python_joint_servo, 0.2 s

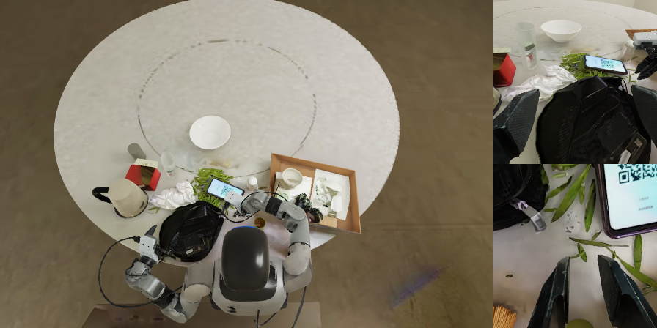R joints -74 -19 63 17 83 68 -17, 284 33 34, 18 29 -94, 84 -55 -1, 23. L joints 16 20 76 -37 -20 47 -84, 164 289 176, 90 -35 -24, -35 -93 4, 82. Camera -89 9 1140, 48 -1 -88, -1 -100 0
right.servo_j([-1.295, -0.327, 1.093, 0.290, 1.451, 1.183, -0.297])
right.gripper.move(0.023)
left.servo_j([0.282, 0.350, 1.318, -0.654, -0.350, 0.818, -1.468])
left.gripper.move(0.082)

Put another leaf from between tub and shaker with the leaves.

right.servo_j([-1.274, -0.323, 1.104, 0.294, 1.438, 1.166, -0.302])
right.gripper.move(0.024)
